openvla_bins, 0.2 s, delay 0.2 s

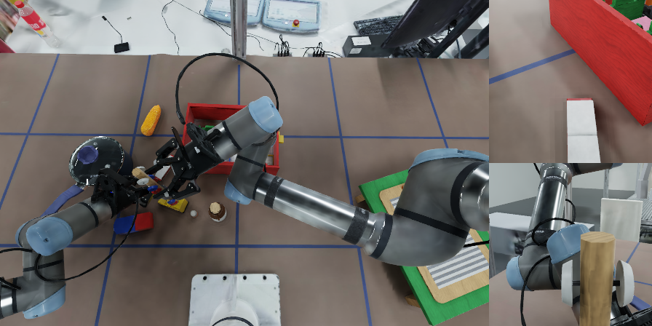R -211 49 536, -85 50 16, -43 -84 32, 61. L -318 62 763, 35 -32 88, 86 48 -17, 41. Camera 788, 1 -36 -93

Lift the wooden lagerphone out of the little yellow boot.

128 128 128 128 128 128 30 128 128 128 128 128 128 120
